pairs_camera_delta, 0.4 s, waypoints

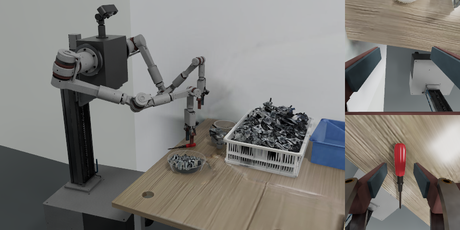R 103 152 2049, 0 94 35, 38 32 -87, 47. L 189 -53 2285, 1 94 33, -29 32 -90, 78. Base. Head 0 54. Camera 892, 0 -94 -34

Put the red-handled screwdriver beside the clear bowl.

R: position x=-2 y=+27 z=+10 rotation rx=+0.1 ry=-0.2 rz=+0.2 grip=-5 | L: position x=+0 y=+0 z=+0 | base forward=+0 left=+0 turn_left=+0.0
